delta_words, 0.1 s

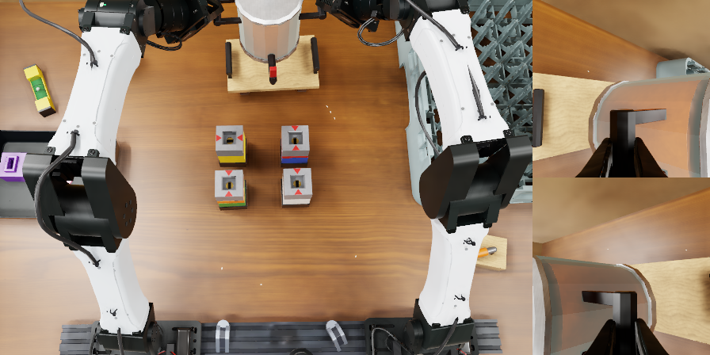R 98 659 532, -63 61 47, 71 70 5, 14. L -96 659 518, 59 61 53, 70 -71 4, 14. Camera 898, -1 95 30, 100 1 0

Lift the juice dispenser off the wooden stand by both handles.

R left 50 down 5 near 39 tipnear 2 close 14 L left 52 down 2 near 31 tipnear 1 ccw 1 tipleft 1 close 14
